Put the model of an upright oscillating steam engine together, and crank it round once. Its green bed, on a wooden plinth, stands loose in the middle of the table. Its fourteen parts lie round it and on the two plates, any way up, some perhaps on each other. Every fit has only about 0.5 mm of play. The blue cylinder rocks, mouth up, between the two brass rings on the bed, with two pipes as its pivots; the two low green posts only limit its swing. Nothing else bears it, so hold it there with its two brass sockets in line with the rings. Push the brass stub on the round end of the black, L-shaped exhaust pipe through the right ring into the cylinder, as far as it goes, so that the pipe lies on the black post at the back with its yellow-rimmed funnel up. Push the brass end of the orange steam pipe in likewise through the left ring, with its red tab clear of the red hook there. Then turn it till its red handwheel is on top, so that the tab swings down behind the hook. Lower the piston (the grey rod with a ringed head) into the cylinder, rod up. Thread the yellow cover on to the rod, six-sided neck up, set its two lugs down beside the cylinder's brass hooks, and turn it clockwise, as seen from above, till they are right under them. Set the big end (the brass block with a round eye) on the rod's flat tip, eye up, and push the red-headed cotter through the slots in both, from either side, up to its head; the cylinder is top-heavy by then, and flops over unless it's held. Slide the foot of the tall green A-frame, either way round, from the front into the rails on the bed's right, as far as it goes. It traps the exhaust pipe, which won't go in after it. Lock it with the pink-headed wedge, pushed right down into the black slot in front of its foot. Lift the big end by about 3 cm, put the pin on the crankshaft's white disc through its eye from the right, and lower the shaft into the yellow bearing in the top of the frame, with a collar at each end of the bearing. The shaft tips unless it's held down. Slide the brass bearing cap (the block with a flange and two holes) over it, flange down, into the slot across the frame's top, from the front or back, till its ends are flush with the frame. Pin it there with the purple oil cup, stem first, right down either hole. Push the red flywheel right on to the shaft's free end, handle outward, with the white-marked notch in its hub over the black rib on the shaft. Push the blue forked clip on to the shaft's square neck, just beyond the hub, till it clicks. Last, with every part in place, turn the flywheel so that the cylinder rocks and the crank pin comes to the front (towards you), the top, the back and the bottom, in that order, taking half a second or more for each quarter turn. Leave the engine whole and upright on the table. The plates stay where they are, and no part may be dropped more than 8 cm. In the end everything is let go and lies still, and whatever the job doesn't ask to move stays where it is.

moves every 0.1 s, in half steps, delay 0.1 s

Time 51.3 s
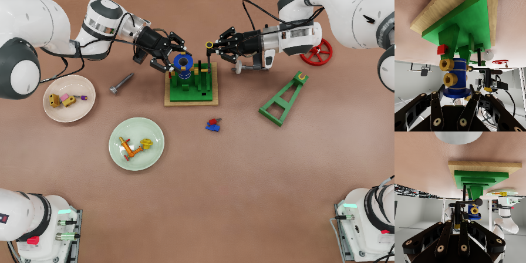C571 R507723403403523500501507400016e611623328 L489721385584528453548501588068e391630330

L502516501
L503512503
L503510503
L501510504
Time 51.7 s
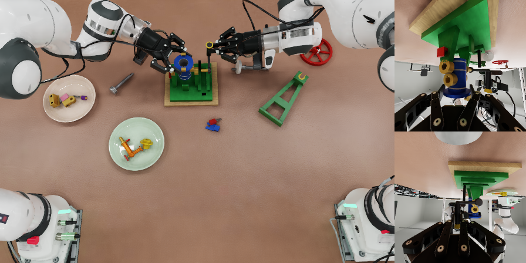C571 R507723403403523500501507400016e611623328 L489722385584527453548501588068e392631330

L500508502
L500506502
L500504502
hold
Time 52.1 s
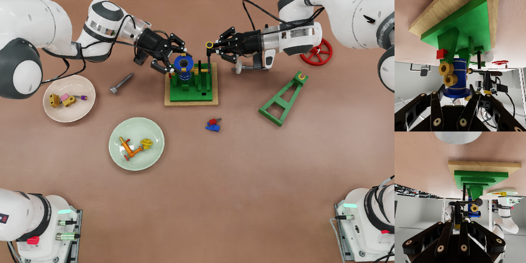C571 R507723403403523500501507400016e611623328 L489723385584527454548501588068e392631331

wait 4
L500506498
L500514498
L500514498
L500518498
